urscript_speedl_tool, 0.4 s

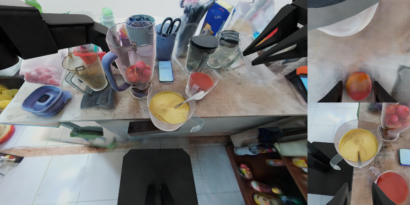R 206 123 184, -70 71 -8, -11 1 99, 28. L -139 365 429, 35 94 5, 11 1 -99, 38. Base. Camera 381, 0 86 50, 100 0 0

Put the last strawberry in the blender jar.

speedl(in_tool([0.000, 0.000, 0.000, 0.00, 0.00, 0.00]), a=5) # right
rq_move(179) # right
speedl(in_tool([0.011, 0.001, 0.004, 0.00, 0.00, 0.02]), a=5) # left
rq_move(154) # left
set_base([0.000, 0.000, 0.000])
